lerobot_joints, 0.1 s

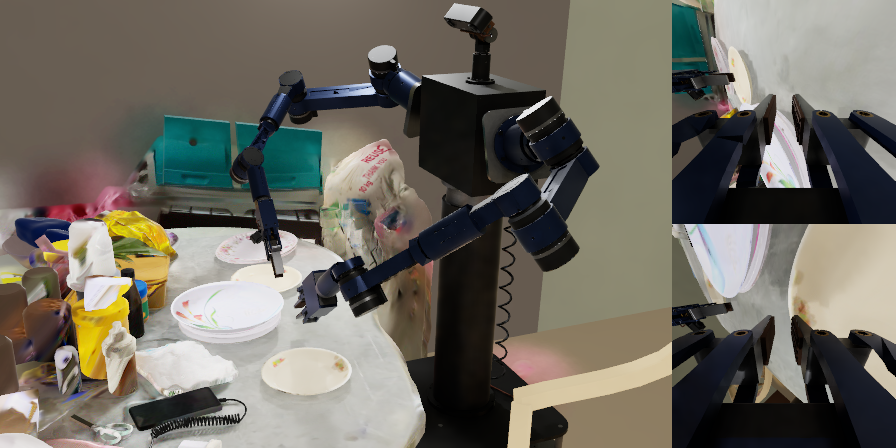R joints 160 -49 78 -40 37 18, 452 -73 66, -1 69 -72, -9 -72 -69, 17. L joints 30 39 -82 19 -34 16, 462 144 56, 6 -77 -63, 2 63 -77, 17. Camera 935 1678 851, -32 -88 -34, -94 34 0
{"right_j1.pos": 159.9, "right_j2.pos": -49.5, "right_j3.pos": 77.6, "right_j4.pos": -39.7, "right_j5.pos": 36.6, "right_j6.pos": 17.9, "right_grip.pos": 23, "left_j1.pos": 29.8, "left_j2.pos": 39.4, "left_j3.pos": -81.8, "left_j4.pos": 18.6, "left_j5.pos": -34.1, "left_j6.pos": 15.9, "left_grip.pos": 22}

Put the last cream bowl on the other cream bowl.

{"right_j1.pos": 159.5, "right_j2.pos": -47.4, "right_j3.pos": 78.8, "right_j4.pos": -39.1, "right_j5.pos": 37.0, "right_j6.pos": 16.7, "right_grip.pos": 25, "left_j1.pos": 29.1, "left_j2.pos": 41.2, "left_j3.pos": -81.5, "left_j4.pos": 19.7, "left_j5.pos": -33.1, "left_j6.pos": 14.0, "left_grip.pos": 24}
